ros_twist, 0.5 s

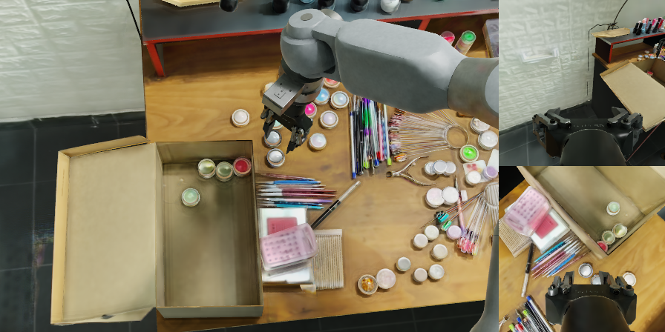R 502 -70 92, -15 18 -97, 76 64 0, 48. L 296 595 266, 72 -37 -59, -46 -89 -1, 102. Camera 94 63 1201, 32 -6 -95, -18 -98 0

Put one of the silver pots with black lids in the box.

right_twist: {linear: {x: 0.001, y: -0.001, z: -0.060}, angular: {x: 0.00, y: 0.01, z: 0.04}}
right_gripper: {position: 0.048}
left_twist: {linear: {x: 0.000, y: 0.000, z: 0.000}, angular: {x: 0.00, y: 0.00, z: 0.00}}
left_gripper: {position: 0.102}
